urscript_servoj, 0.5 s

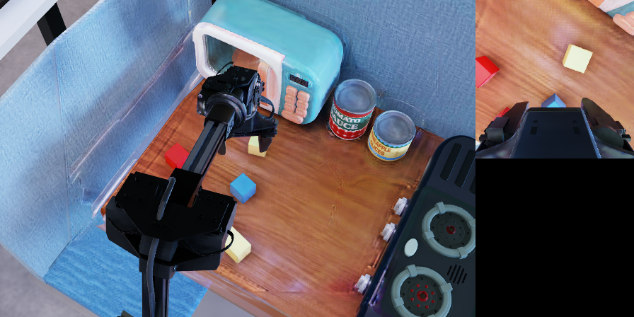R joints 17 23 2 -1 63 -19, 355 113 95, 2 0 -100, 61 -79 1, 50. Camera -14 -125 870, 39 26 -88, 55 -83 0
servoj([0.3049, 0.4023, 0.0395, -0.0151, 1.1014, -0.3395])
rq_move(5)

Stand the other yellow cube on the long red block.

servoj([0.2612, 0.6802, -0.2576, 0.0045, 1.1325, -0.0415])
rq_move(0)
